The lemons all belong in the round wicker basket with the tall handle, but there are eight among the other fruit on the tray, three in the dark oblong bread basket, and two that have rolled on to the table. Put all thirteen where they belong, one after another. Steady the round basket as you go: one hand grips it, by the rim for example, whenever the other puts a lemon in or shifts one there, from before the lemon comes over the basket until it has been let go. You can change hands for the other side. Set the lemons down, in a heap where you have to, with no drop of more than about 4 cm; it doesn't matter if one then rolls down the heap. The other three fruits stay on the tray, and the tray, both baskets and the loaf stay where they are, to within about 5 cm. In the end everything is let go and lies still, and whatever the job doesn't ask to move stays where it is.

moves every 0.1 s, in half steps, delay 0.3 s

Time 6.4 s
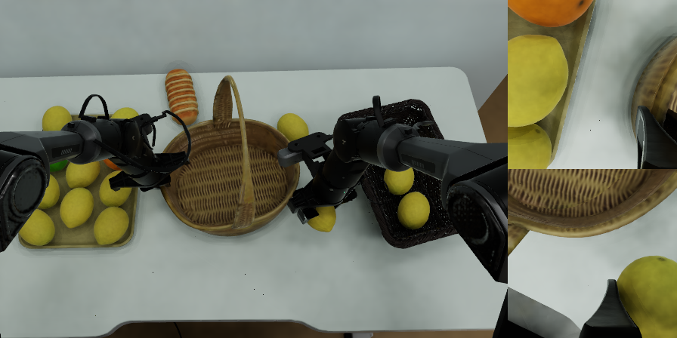C562 R530688336484598491584518552054 L460699348516597519593479529007

R428534556517440488490
R458554532518452478490
R481564521517464474490
R494554514515476481490
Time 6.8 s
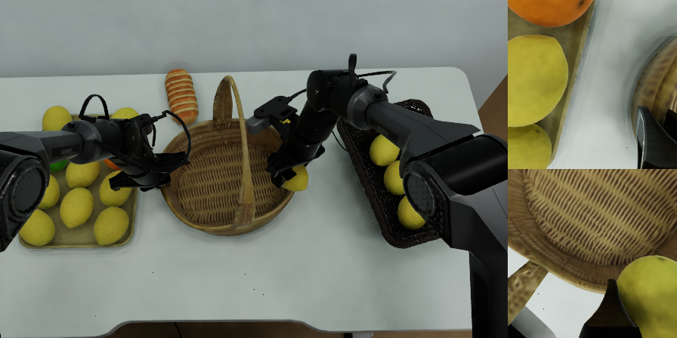C562 R516691350485598490563518575054 L460699348516597519593479529007

R504548513512486486490
R509534510506494492490
R510522505503498495490
R511510503501500496517
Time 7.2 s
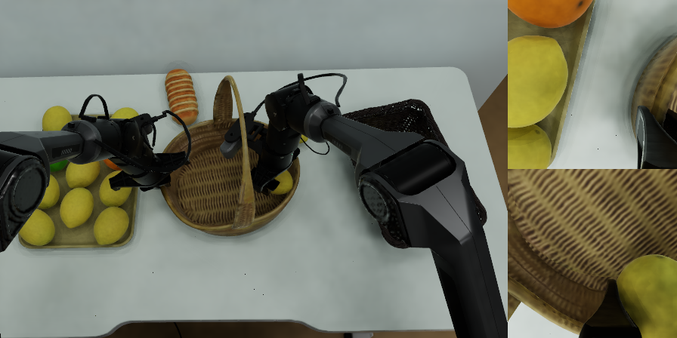C562 R512702352498600496550505587054 L460699348516597519593479529007

R511504503499502496517
R511498501499502496512
R505488503
R506488505
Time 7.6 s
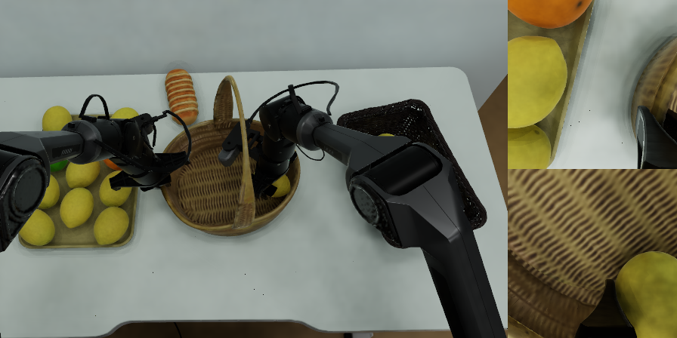C562 R513707352500600497548502587069 L460699348516597519593479529007

R506488505
R506488505
R506488505
R506490505
R506490505
R504492505
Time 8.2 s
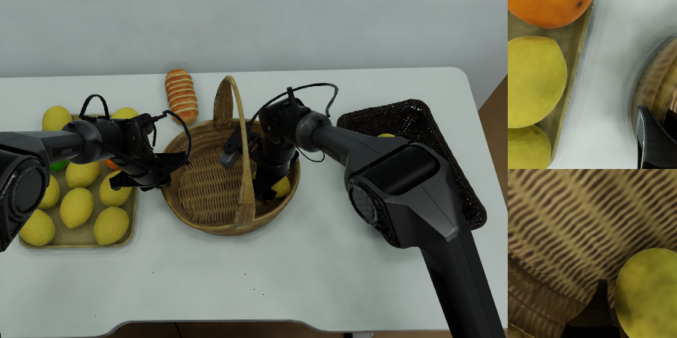C562 R513707352500600497549502587069 L460699348516597519593479529007

R502494506
R502496506
R501496504
R499498504
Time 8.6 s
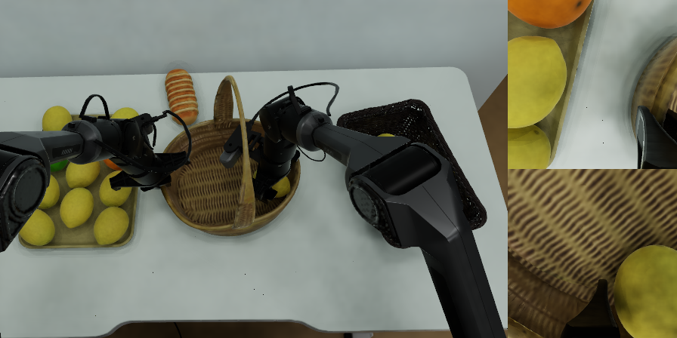C562 R514706351501600497549503587069 L460699348516597519593479529007

hold
hold
hold
R498484501
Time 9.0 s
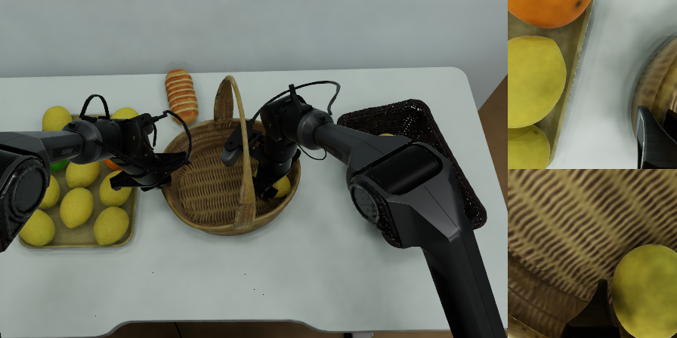C562 R514705352501600497550502587069 L461699348516597519593479529007

R500466500
R506432498499506504500
R508406493500512508500
R532394482497532518500
R552394471493548523500
R577414463489564524500
R591430463488574521500
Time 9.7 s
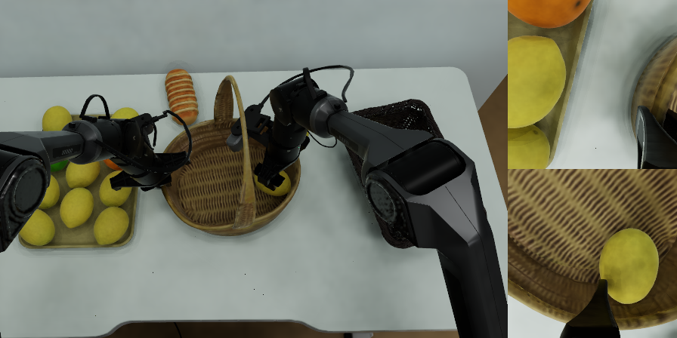C562 R518691354498600499556502583069 L461699348516597519593479529007

R603448461485576513500
R608456464483576507500
R613464465485576500505
R616468461484576495505
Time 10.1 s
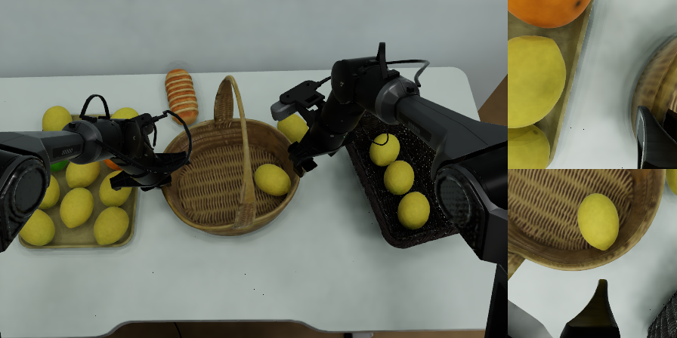C562 R539676349487599498586513549069 L461699348516597519593479529007

R618478461484574488506
R622484462486572481500
R618502463489570472500
R612518463490566468500
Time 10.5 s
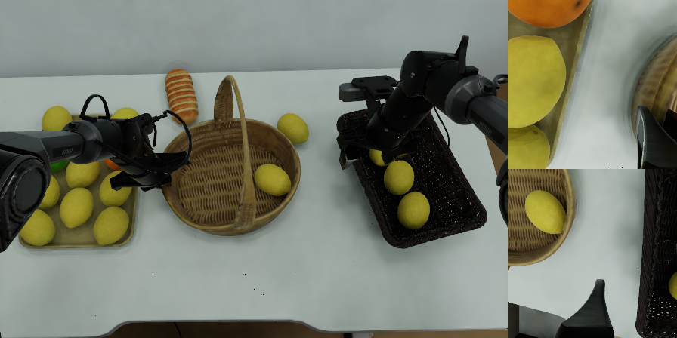C562 R557671346488599497599512510075 L461699348516597519593479529007

R585552469494552468500
R562578476498538473500
R528582489501520483500
R508576498501508491500
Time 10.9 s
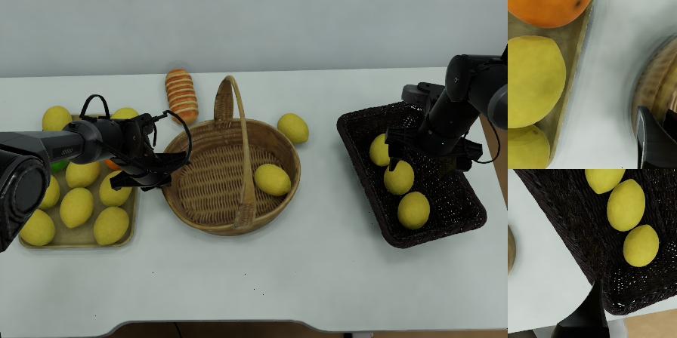C562 R578671339504600492596494472076 L461699348516597519593479529007

R494550500
R488530502
R485518500
R485514498
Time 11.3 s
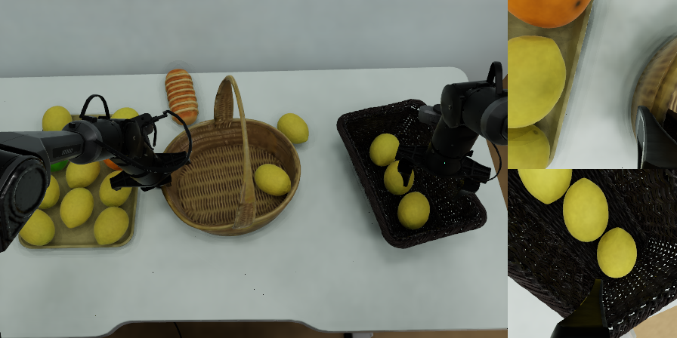C562 R583682338512599492591486462076 L461699348516597519593479529007

R485514498
R485514498
R487512498
R491506497
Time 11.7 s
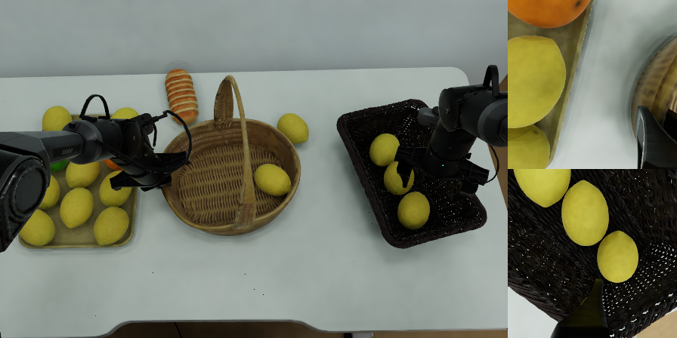C562 R583683338512599493591486462076 L461699348516597519593479529007

R495502497
R497500499
hold
hold
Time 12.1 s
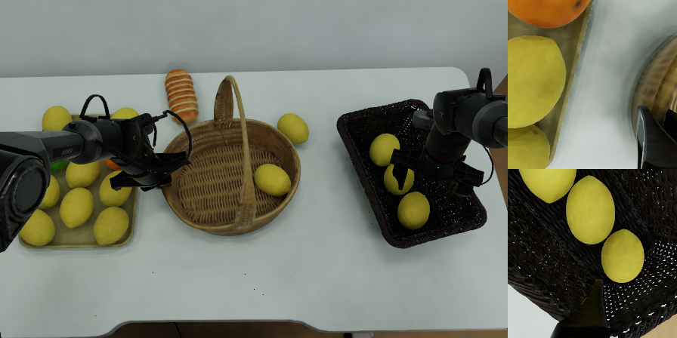C562 R582684338512599492592486463076 L461699348516597519593479529007

R500518500
R502536499
R505572496
R509596495
R511594496
R514582498
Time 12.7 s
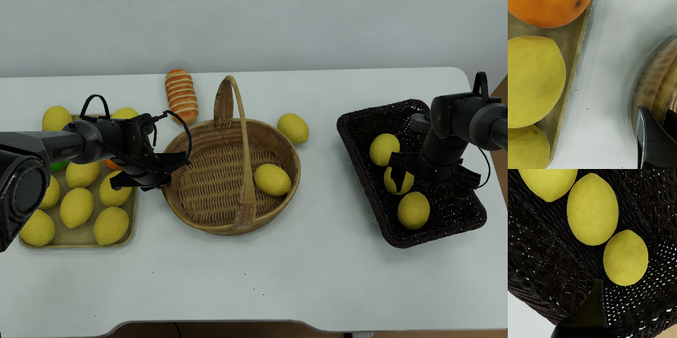C562 R582689337511599492592487464076 L461699348516597519593479529007

R513556502
R511540503
R509522501500502500463
R508512500500502500463
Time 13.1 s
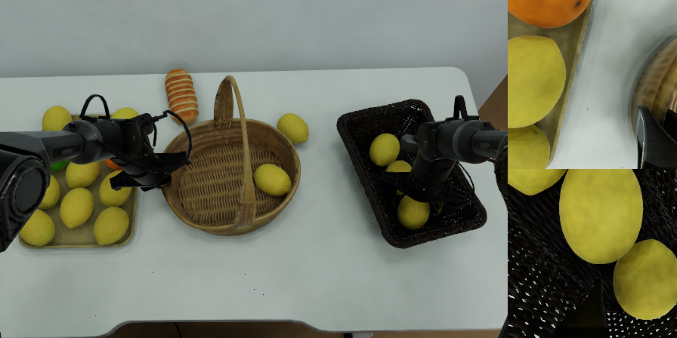C562 R582703336511599492592487464076 L461699348516597519593479529007

R508504500500502500476
R506502500500502500483
R506502500500502500483
R506502500500502500484
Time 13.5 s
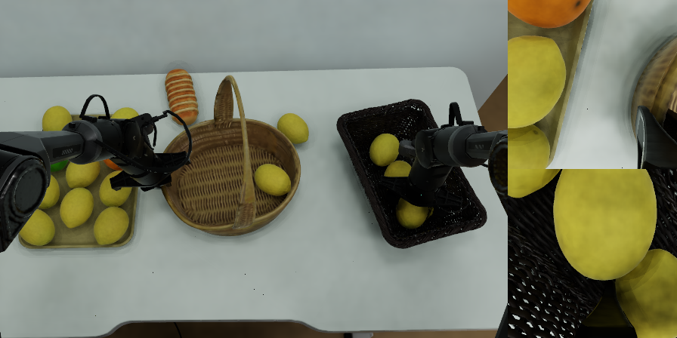C562 R583706336511599492592487464056 L461699348516597519593479529007

R506502500
R506502500
R504502501
hold
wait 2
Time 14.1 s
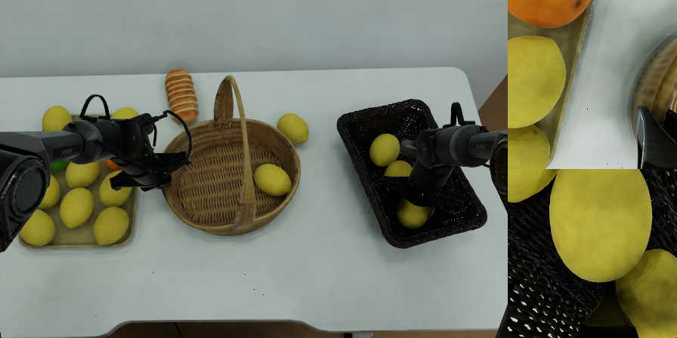C562 R584706337511599492592487463056 L461699348516597519593479529007

hold
R498484501
R496466501
R486426502497498505490
R475390508499496509490
R442364514496492522490
R414356514493488532490
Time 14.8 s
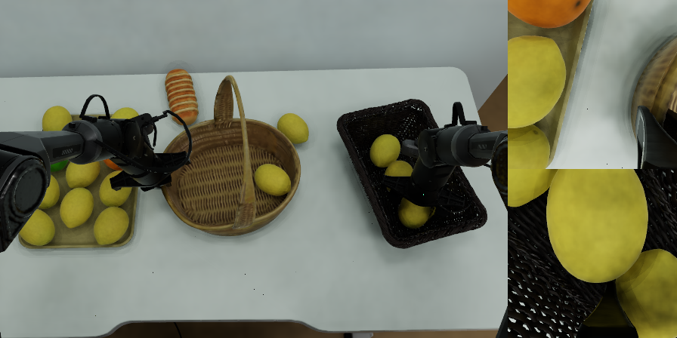C562 R583701337510599491592487463056 L461699348516597519593479529007

R375376514489480543490
R349398514488472548490
R328430512490466547490
R320454513490464543490
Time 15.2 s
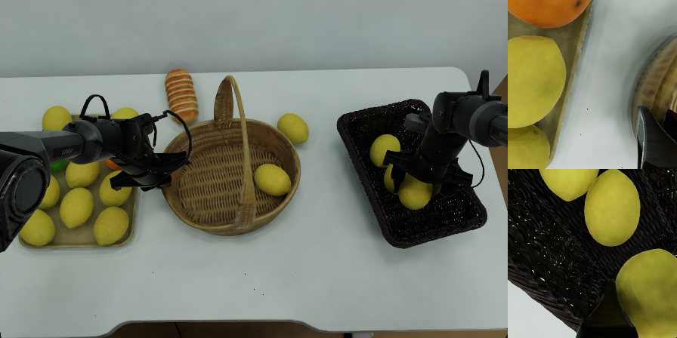C562 R572682341494599488595502468056 L461699348516597519593479529007

R318480507492462536490
R318496503494462529490
R320510494495464518490
R322520489497468511490
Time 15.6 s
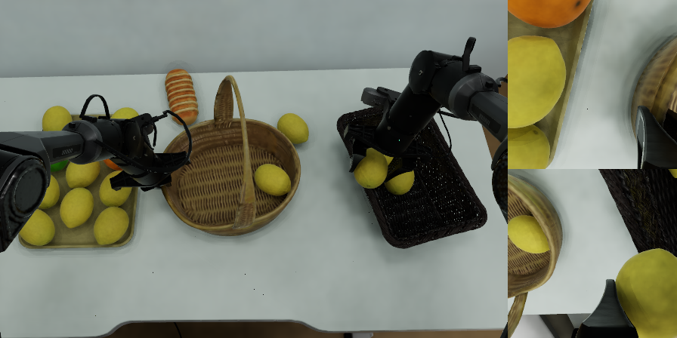C562 R545678345476595482596522484056 L461699348516597519593479529007

R337544476498474501490
R354564468500478492490
R390576472501486491490
R424580480504492492490
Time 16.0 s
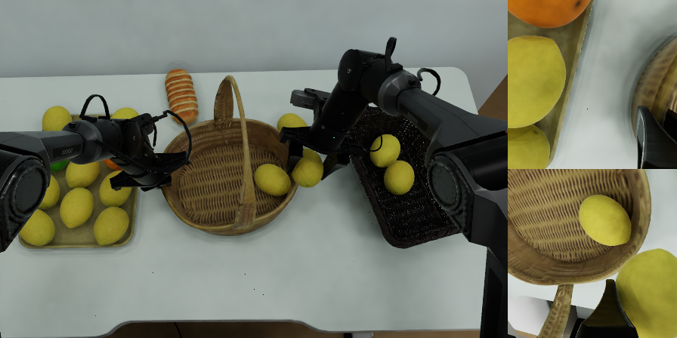C562 R521684345475594476597526500056 L461699348516597519593479529007

R458564492507496496490
R474548498506498498490
R482528502506498500490
R485516500
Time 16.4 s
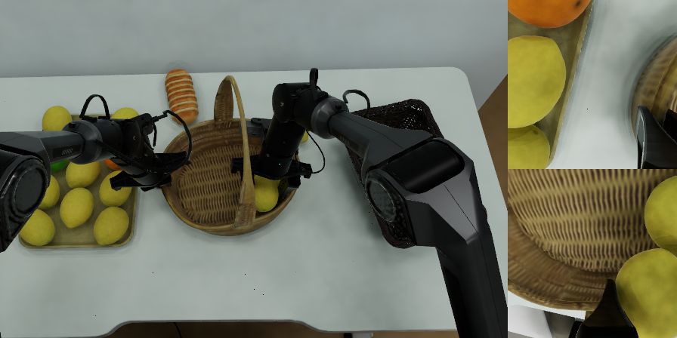C562 R507700339482595473598521505056 L461699348516597519593479529007

R487504500504498501514
R486496496503496501514
R488492495503496501511
R494492495
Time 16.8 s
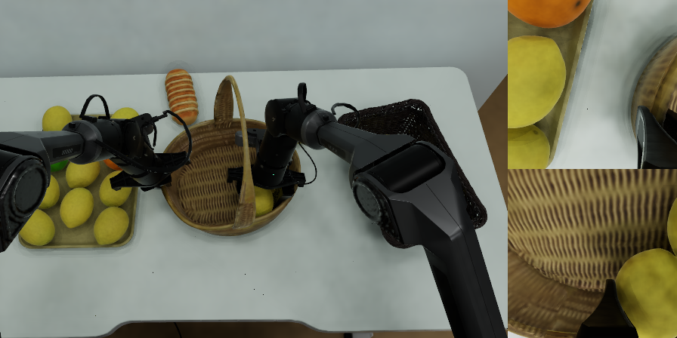C562 R506705340482595475598520505058 L461699348516597519593479529007

R496492495
R496492493
R496494493
R496494495
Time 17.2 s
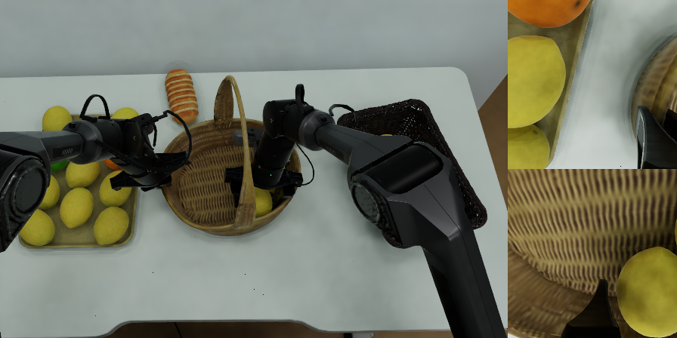C562 R505705340481595476598521505069 L461699348516597519593479529007

R497494497
R497494499
R497494499
R498494501
R498496501
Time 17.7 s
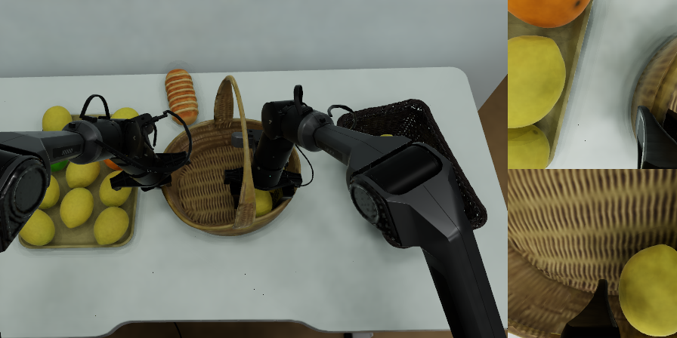C562 R505705339482595476598520506069 L461699348516597519593479529007

hold
hold
hold
R503482501
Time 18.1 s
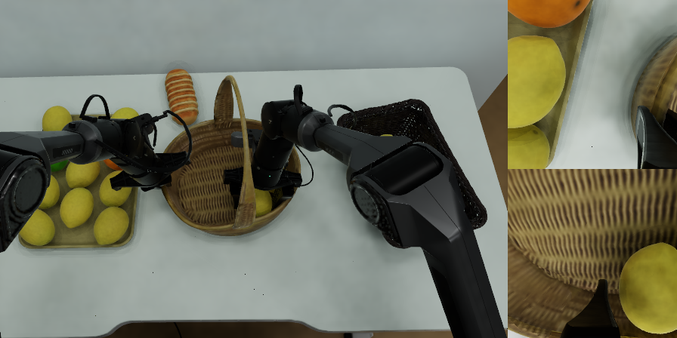C562 R505704339482595476598521507069 L461699348516597519593479529007

R503468503
R515438508499502503500
R526418511497504505500
R567400521499510509500
R603396526498512515500
R637412530500516513500
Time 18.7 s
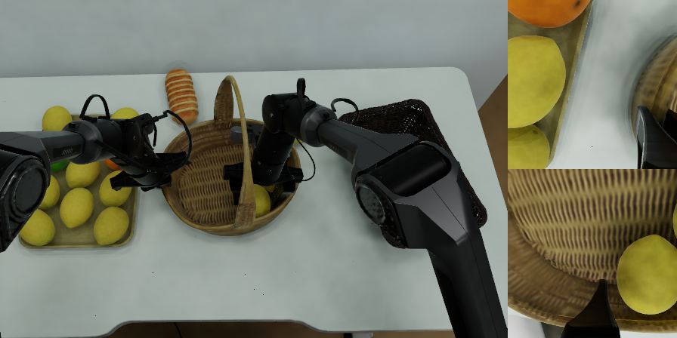C562 R507694341480595477597522507069 L461699348516597519593479529007

R657428532501520510500
R665446530503520501500
R668454527505520496500
R672462526508520485507
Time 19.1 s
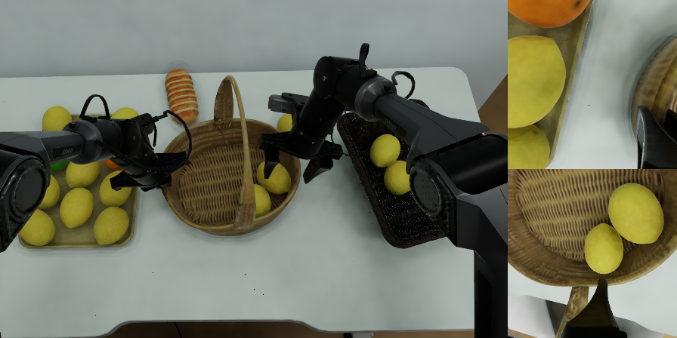C562 R529679347472594481596528498069 L461699348516597519593479529007

R676468526510520478507
R674484527513518467508
R672496528515516460500
R635534522513512462500
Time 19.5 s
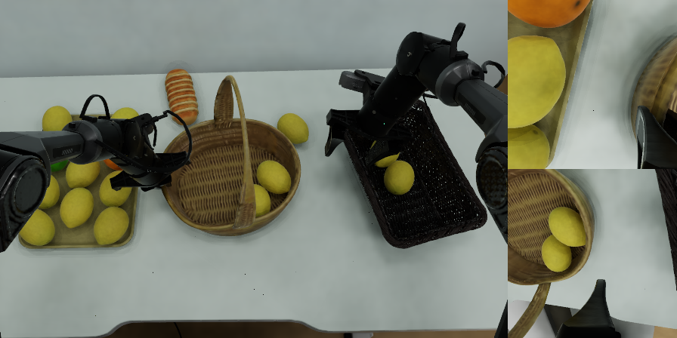C562 R553672351475596488597523489075 L461699348516597519593479529007

R600568523513510469500
R554578519510508480500
R527578512505506490500
R513554507503504495500
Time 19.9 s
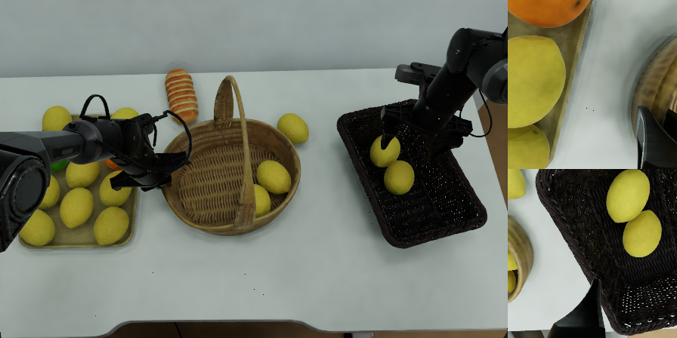C562 R576674354495600495599505485079 L461699348516597519593479529007

R506530506
R504516505
R504512505
R503512503
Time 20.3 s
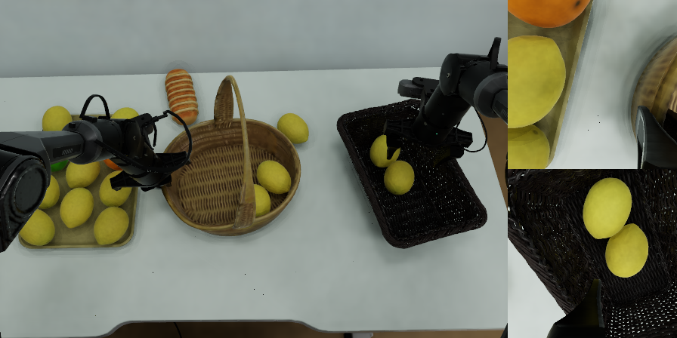C562 R578683355499600497599500484079 L461699348516597519593479529007

R501510504
R503510501
R501506502
hold
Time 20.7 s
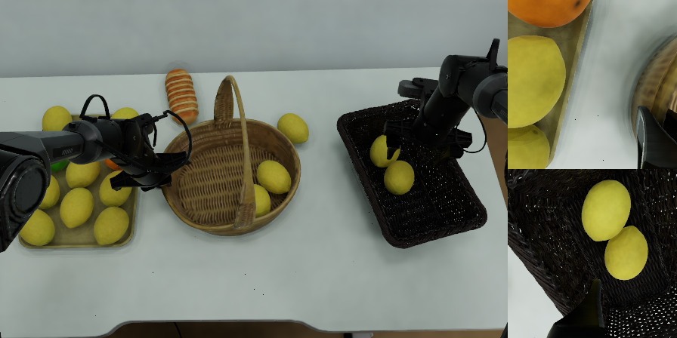C562 R579683355499600498599500483079 L461699348516597519593479529007

hold
hold
hold
R501518502
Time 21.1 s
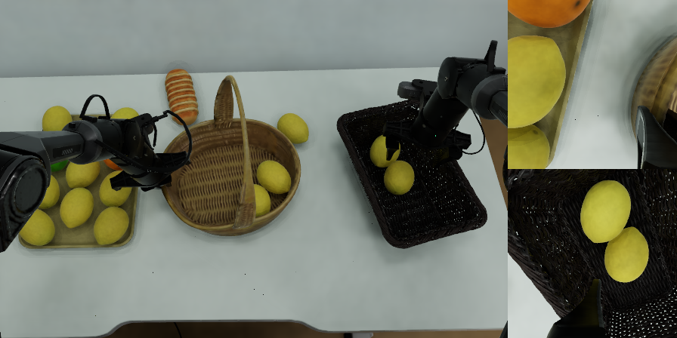C562 R579684355500600498598500483079 L461699348516597519593479529007

R503536501
R502572499
R501598497
R502598499
R500584500
R501558502
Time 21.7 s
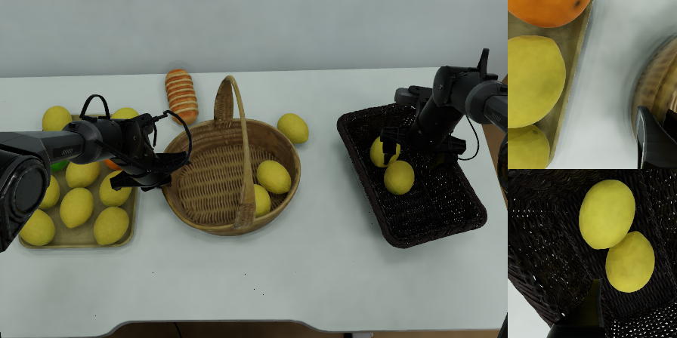C562 R579694355500600498598500482079 L461699348516597519593479529007

R499540503
R498522501501500502460
R498512501501500502460
R499504498501500502474
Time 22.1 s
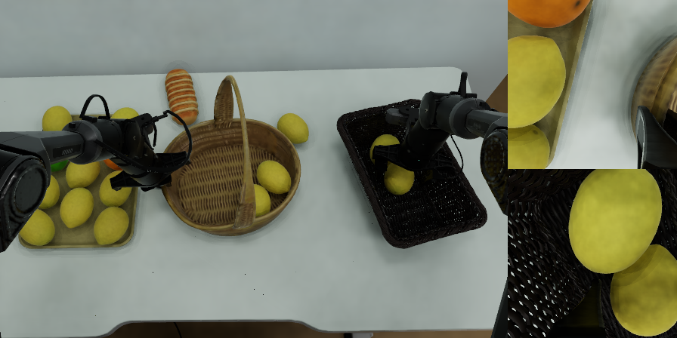C562 R579706355500600498598500482079 L461699348516597519593479529007

R499502498501500502484
R499502498499500503485
R499502498498500501485
R499484498
